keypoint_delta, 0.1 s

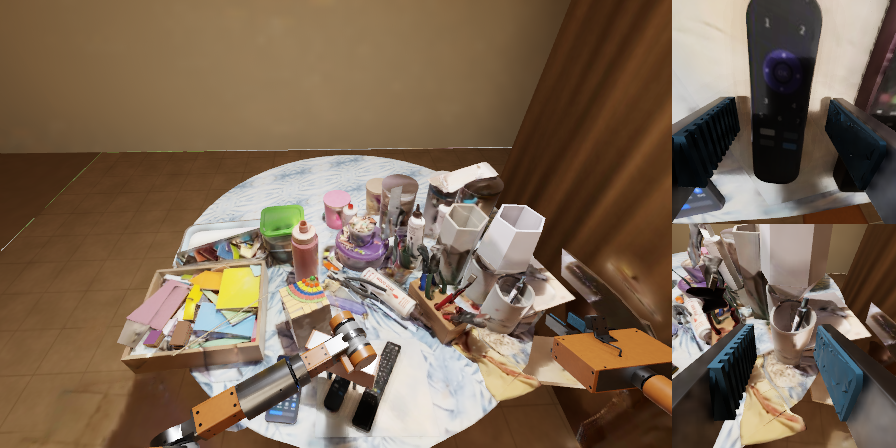R 459 593 345, -9 47 88, 99 -1 10, 37. L 10 817 321, 1 100 5, 92 1 -39, 57. Base. Camera 852, -1 68 73, 100 1 0

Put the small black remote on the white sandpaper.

R500500500495500499504500500 L500489500509499497492499503 B500500500
